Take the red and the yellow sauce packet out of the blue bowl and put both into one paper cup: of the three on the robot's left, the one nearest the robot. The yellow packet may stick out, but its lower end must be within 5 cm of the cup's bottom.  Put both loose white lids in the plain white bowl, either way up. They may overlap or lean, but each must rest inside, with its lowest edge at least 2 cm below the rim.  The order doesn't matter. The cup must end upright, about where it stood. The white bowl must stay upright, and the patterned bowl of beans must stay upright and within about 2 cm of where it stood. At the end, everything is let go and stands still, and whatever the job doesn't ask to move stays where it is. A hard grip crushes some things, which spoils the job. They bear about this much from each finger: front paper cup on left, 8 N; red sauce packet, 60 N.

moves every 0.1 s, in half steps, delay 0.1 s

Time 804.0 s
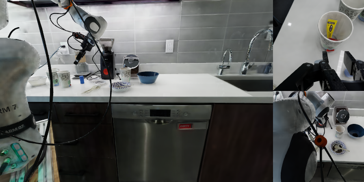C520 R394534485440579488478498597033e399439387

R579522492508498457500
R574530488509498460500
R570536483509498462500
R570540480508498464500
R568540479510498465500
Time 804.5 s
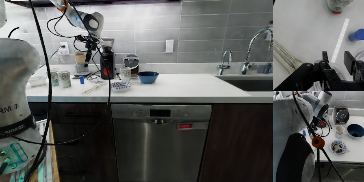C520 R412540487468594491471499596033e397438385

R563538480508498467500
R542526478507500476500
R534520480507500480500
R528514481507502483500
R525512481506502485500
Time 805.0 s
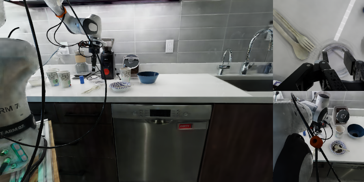C520 R424548487487599495467500595033e396438384

R521510480505502486500
R514508480504504491500
R511504481503504492500
R511504481503504492500
R510502482503504492500
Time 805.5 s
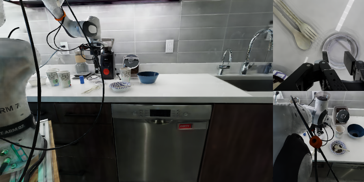C520 R429551487496600498466501594033e396437384

R510504482505504493500
R507502483503504495500
R503500482502504497500
R498496482
R494494484
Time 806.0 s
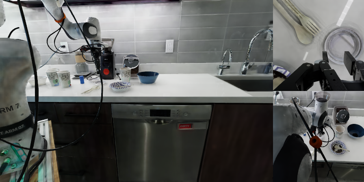C520 R432552486500600499465501594033e396437384

R493494483
R493494483502506501500
R494494484502506501500
R493494485
R494494488
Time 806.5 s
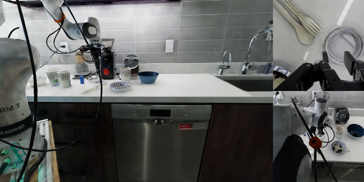C520 R432552486500600500466500594033e396437383

R496496492
R500498497
hold
hold
R502502504
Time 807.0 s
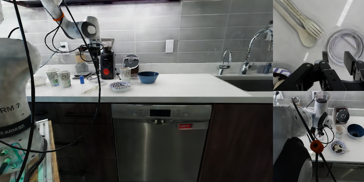C520 R431551484499600500467500594033e396436381

R502502504
R502502504
R502502504
R502502504
R502502504
R502502504
R502502504
R502502504
R502502504
R502502504
R502502504
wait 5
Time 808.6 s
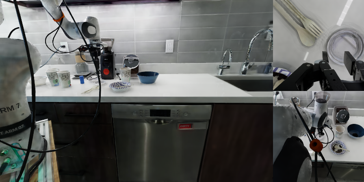C520 R432552484500600500467500594033e396436381

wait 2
R504522501
R510546502
R515570503
R513582506
R508570506
R502560504
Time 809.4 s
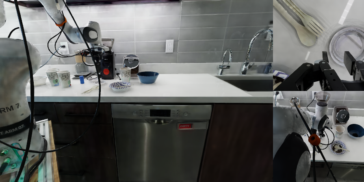C520 R434560485501600499468501595033e395439386

R498548503
R495540504
R496534502
R496524502
R496520499
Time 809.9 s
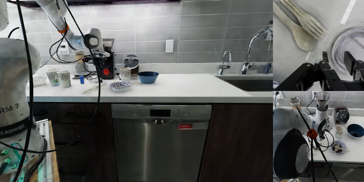C520 R435568485502600498468502595033e394442391

R494518501
R494520501
R494522501
R496524499
R494518498
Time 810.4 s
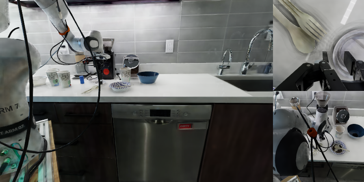C520 R435572485501600499468502595033e393444393

R494512498
R493506500
R493502500
R493502500503498502466
R497502498503498502466
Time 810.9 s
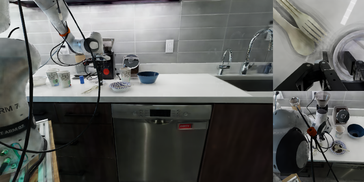C520 R435573486501600499468501595032e393444394

R496502495502500501469
R496500495500500503479
R496500495499500502488
R497500493499500502488
R497500493499500502488
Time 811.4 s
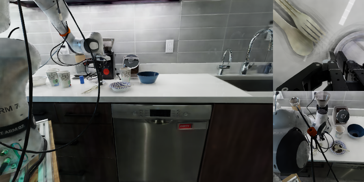C520 R435573486500600500467500594011e393444394

R497500493
R497500493
R497500493
R497500493
R497500493
R498500496
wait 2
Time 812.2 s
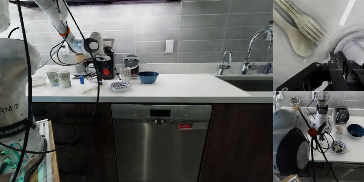C520 R434573485500600500467500594011e394444393

hold
R494478498
R490454498
R478428500
R473406503
R458400505501506496490
R445404506501510496490
R433416505502512494490
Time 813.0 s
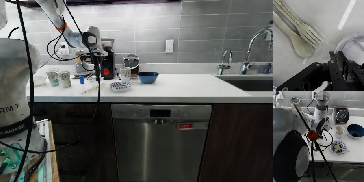C520 R430565485498600499466500594011e394440389

R427428503502512494490
R427434500502512494490
R430436500501512496490
R431436501501514496490
R433434502501514496490
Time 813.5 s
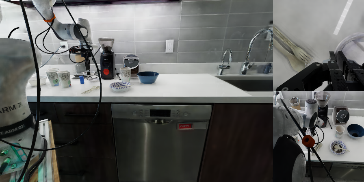C520 R413553485498600499469500595011e392435380

R433432502502514494490
R432432504502514494490
R431432505502514494490
R429432507502514494490
R429430511502514494490
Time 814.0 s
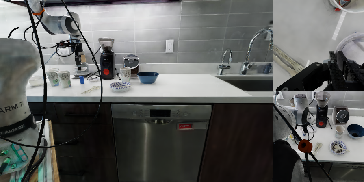C520 R398544484498600499474500597011e392433374

R429430514502514494490
R430428517502514494490
R430430517502516494490
R430430517502516494490
R430430517503516492490
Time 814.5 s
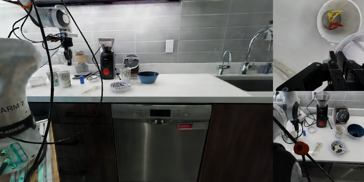C520 R383535484497600499479500598011e391431370

R429432518503514492490
R427434520503514492490
R424440522503514492490
R422446524505514493490
R420456527506512492490
